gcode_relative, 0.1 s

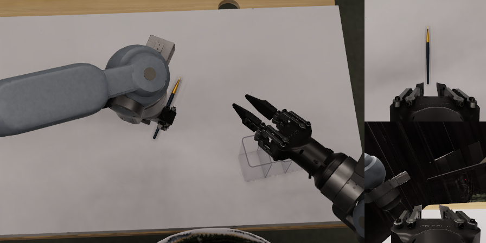R 438 -106 226, 72 69 -9, 60 -68 -43, 35. L 472 50 66, 13 -6 -99, -41 -91 0, 26. Camera 31 18 1161, 38 -2 -93, -5 -100 0

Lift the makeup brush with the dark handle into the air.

T1 G91 G1 X0.0 Y0.0 Z0.0 A0.0 B0.0 C0.0 S34.7
T2 G91 G1 X8.7 Y-3.6 Z-4.5 A0.0 B0.0 C0.0 S26.3
